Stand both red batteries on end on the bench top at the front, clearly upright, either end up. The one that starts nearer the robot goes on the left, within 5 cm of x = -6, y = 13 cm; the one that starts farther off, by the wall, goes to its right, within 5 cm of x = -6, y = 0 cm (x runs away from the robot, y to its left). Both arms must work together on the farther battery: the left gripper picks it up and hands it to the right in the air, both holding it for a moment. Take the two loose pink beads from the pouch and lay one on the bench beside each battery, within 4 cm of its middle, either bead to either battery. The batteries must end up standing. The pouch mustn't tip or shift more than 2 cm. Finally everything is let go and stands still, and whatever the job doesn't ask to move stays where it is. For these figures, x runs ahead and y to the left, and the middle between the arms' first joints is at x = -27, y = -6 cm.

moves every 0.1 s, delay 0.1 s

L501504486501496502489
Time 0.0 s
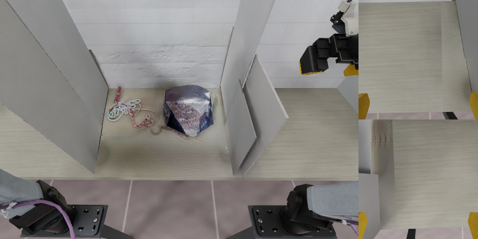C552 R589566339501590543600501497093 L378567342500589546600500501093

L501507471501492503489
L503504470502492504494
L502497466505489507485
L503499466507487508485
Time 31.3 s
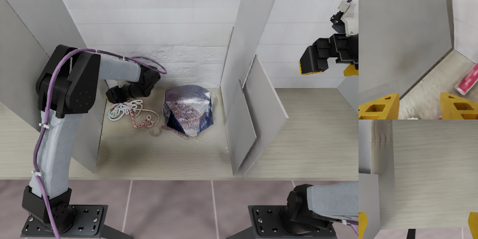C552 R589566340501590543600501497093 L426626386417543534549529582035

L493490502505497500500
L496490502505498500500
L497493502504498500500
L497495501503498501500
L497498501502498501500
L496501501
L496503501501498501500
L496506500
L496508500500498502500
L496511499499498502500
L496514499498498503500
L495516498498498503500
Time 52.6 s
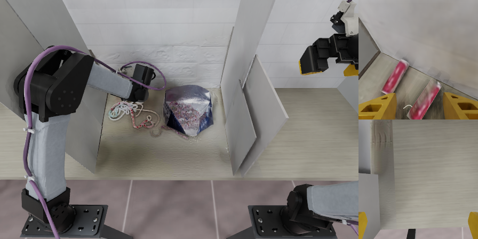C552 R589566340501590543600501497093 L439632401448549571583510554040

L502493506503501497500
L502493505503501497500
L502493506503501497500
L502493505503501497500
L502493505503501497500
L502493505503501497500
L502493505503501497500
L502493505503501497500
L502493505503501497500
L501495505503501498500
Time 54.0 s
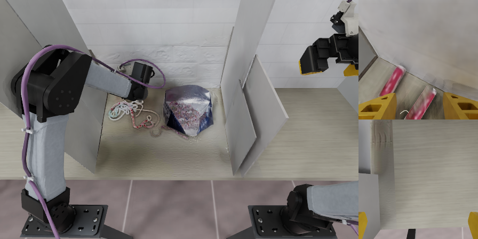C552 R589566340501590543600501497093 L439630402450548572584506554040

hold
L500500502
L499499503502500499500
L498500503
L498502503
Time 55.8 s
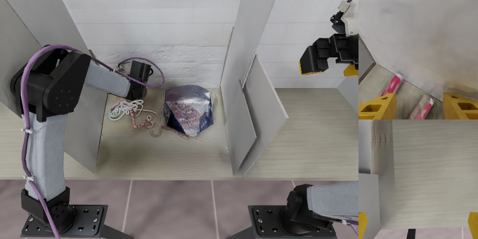C552 R589566340501590543600501497093 L439628404451545574584502554040

L497538493492500503500
L497538493492500503500
L497538492492500503500
L497538492492500503500
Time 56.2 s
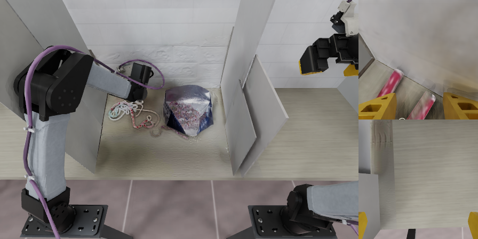C552 R589566340501590543600501497093 L439631404451547573584504554040

L497538492492500503500
L496538492492500503500
L496538492492500503500
L497535492492500503500
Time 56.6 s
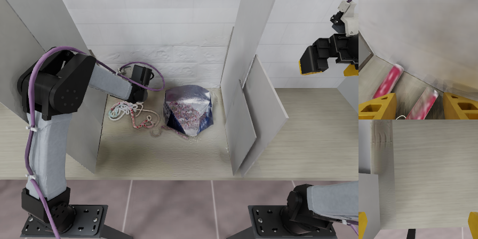C552 R589566340501590543600501497093 L439634403450548573584505554040

L497533493493500503500
L497530493493500503500
L497530493493500503500
L497530493493500503500
L497530493493500503500
L497530493493500503500
L497530493493500503500
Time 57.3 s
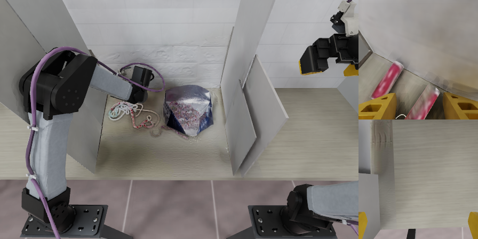C552 R589566340501590543600501497093 L438635403450548572584506554040

L497526494494500502500
L500500500500500500500
L500500500
hold
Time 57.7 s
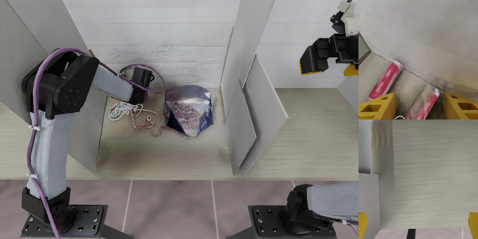C552 R589566340501590543600501497093 L438635404450547573584505555040

hold
L505503498499502500500
L511504496497503500500
L510506495497503501495
L509507494496503501495
L506508493495502502494
L505509492494502502494
L505509492494502502494
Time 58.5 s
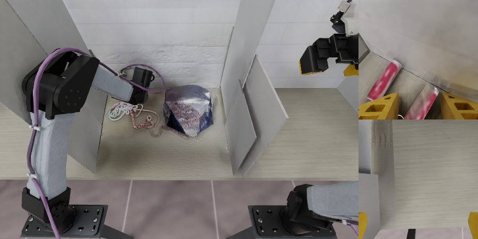C552 R589566340501590543600501497093 L439636404450547573584505554034

L504509492494502502494
L504509492494502502494
L503509492494502502494
L503508492494501502494
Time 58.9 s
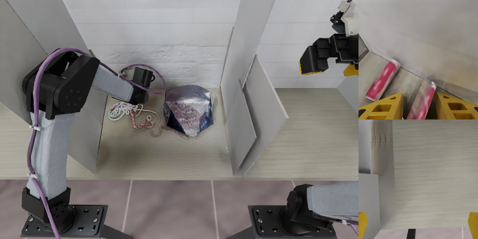C552 R589566340501590543600501497093 L439636403451547573584505554026

L503508492494501502495
L503509492494501502500
L502508492494501502500
L502508492494501502500
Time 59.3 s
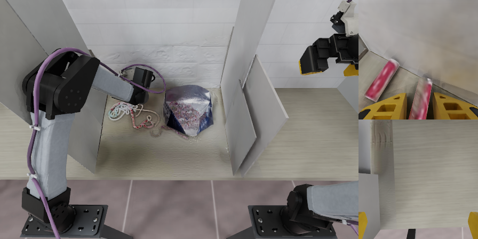C552 R589566340501590543600501497093 L439636403451547573584505554020

L502508492494501502500
L503508492494501502495
L502508492494501502495
L502508493495501502494
L501507493495501502500
L501507493495501502500
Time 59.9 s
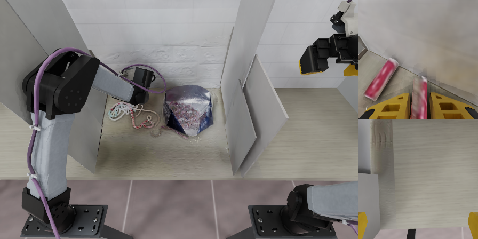C552 R589566340501590543600501497093 L440636403451548573584505553014

L501508493495501502500
L501508493495501502500
L501508493495501502495
L501508493495501502495
L501508493495501502495
L501508493495501502507
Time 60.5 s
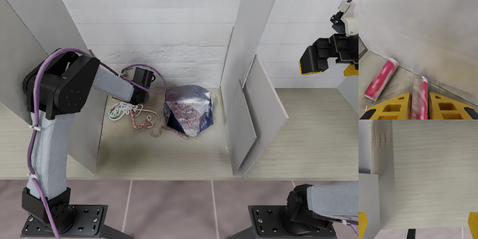C552 R589566340501590543600501497093 L440636403451548573584505553013

L501508493495501502500
L501507493495501502500
L501507494495501502500
L501507494495501502500
L501507494495501502500
L501507494496501502500
L499502494496500502500
L498496494497499502500
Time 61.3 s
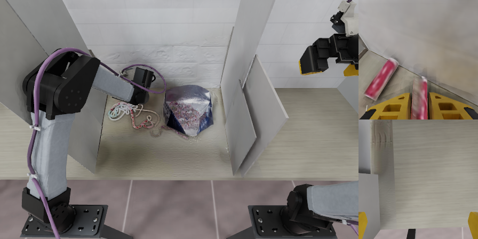C552 R589566340501590543600501497093 L440636403451547573584506554013

L497491493497499503500
L496486494499498503500
L494481495500497503500
L493476497503497502500
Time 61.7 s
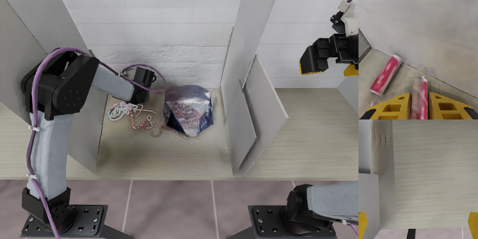C552 R589566340501590543600501497093 L440636401449549571584510553013

L494476500504497501500
L495477502505497500500
L496477504507497500500
L497477505507497499500
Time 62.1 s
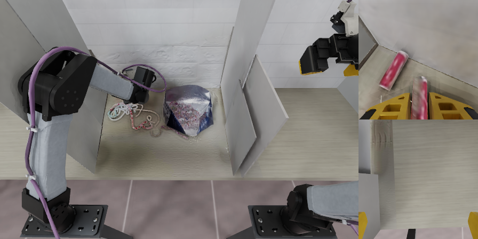C552 R589566340501590543600501497093 L439636399448551569584514553013

L497478505508497499500
L497477506508497499500
L497477506508497499500
L497477506508497499500
L497478506508497499500
L498477506508497499500
L497477506508497499500
L497477506508497499500
L497477506508497499500
L497477506508497499500
L497477506508497499500
L498478506508498499500
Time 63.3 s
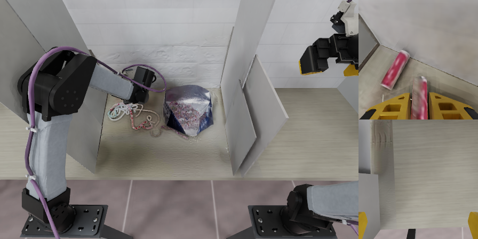C552 R589566340501590543600501497093 L438635399448551568583515553013

L499480506507498499500
L500486505506499499500
L500492504505499499500
L501494504504499499500
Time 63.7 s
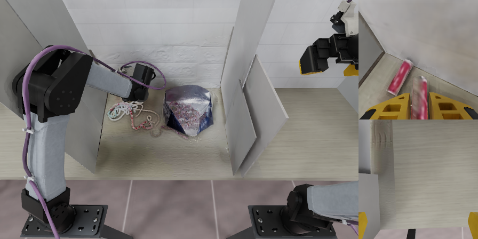C552 R589566340501590543600501497093 L438631400447549569583513555013

L501494504504499499500
L500494504504499498500
L500494505504499498500
L501494505504499498500
L501494504504500498500
L501492505505500498490
L502488505505500498490
L503485505506500498490
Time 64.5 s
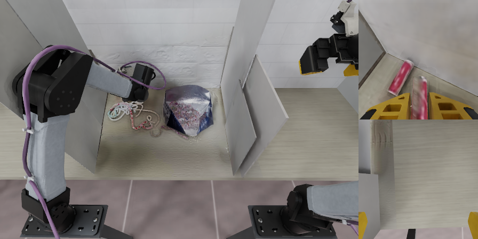C552 R589566340501590543600501497093 L438631400446548569583513555013

L503483506507500497494
L502482506507500497494
L501484506506499497494
L501485505506500497490
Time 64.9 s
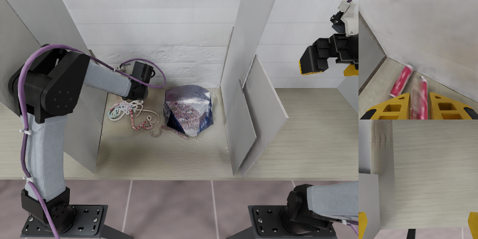C552 R589566340501590543600501497093 L438628400447547570583511555013

L501485505506500497490
L502484505506500497490
L503483505506500497490
L503484505506500497490
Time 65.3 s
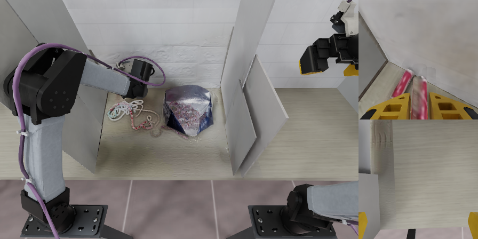C552 R589566340501590543600501497093 L438626400447546571583509555013

L502485505506500497490
L499490505505497497490
L497494505504494497490
L497496504503495497490
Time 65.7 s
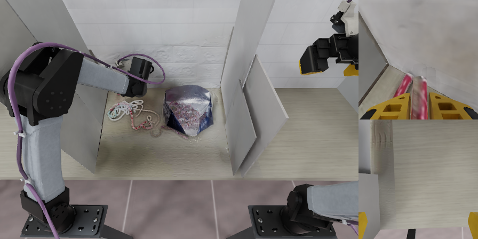C552 R589566340501590543600501497093 L438624400447546572583508556013

L496497505503493497490
L495500506503492497490
L493501506503490497490
L492506505502489497490
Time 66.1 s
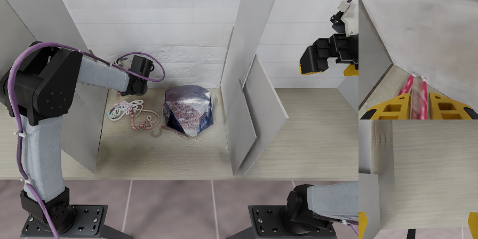C552 R589566340501590543600501497093 L437622400444546569580507560013

L490512503501488498490
L488517502499488499490
L487521500498488499490
L486521499498488500490
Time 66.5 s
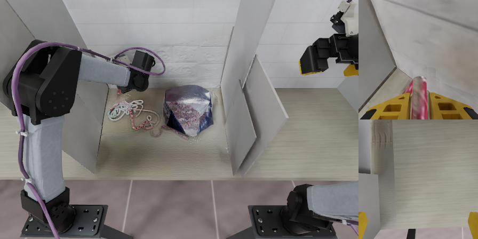C552 R589566340501590543600501497093 L436620401440546565575504566013

L485519499499488500490
L485518500499488501490
L486518500499488501490
L486518500499488501490
